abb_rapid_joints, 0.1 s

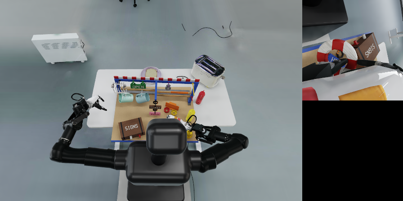R joints 51 -54 1 111 -110 -38 16, 258 -43 195, -23 73 -65, 25 69 68, 16, tips -44 122 187, -51 169 198, -51 123 149, -71 125 142, -93 128 136. L joints -56 87 -35 -99 43 -29 28, 381 373 270, 4 -73 -68, 85 38 -37, 89, tips -1 111 174, -4 221 177, 17 140 131, 32 150 122, 53 158 115. Camera -172 33 1299, 51 1 -86, 3 -100 0
T_ROB_R: MoveAbsJ [51.5,-54.1,1.1,111.0,-110.0,-37.7,15.9], vmax, fine, tool0;
T_ROB_R: g_MoveTo 16.3;
T_ROB_R: Set_thumb [-43.7,122.3,186.8];
T_ROB_R: Set_index [-51.0,168.7,198.1];
T_ROB_R: Set_middle [-51.1,123.1,148.6];
T_ROB_R: Set_ring [-71.4,124.5,141.9];
T_ROB_R: Set_little [-92.7,128.1,135.8];
T_ROB_L: MoveAbsJ [-56.5,87.3,-34.8,-98.8,42.7,-29.4,27.8], vmax, fine, tool0;
T_ROB_L: g_MoveTo 88.9;
T_ROB_L: Set_thumb [-1.4,111.2,174.5];
T_ROB_L: Set_index [-3.7,220.9,177.5];
T_ROB_L: Set_middle [16.6,140.1,131.2];
T_ROB_L: Set_ring [31.9,149.5,121.6];
T_ROB_L: Set_little [52.5,158.4,115.1];

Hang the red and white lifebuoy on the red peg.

T_ROB_R: MoveAbsJ [48.7,-56.8,2.1,112.3,-101.6,-41.6,17.9], vmax, fine, tool0;
T_ROB_R: g_MoveTo 0.0;
T_ROB_L: g_MoveTo 93.0;
T_ROB_L: Set_thumb [-1.4,111.4,174.5];
T_ROB_L: Set_index [-3.5,220.5,177.7];
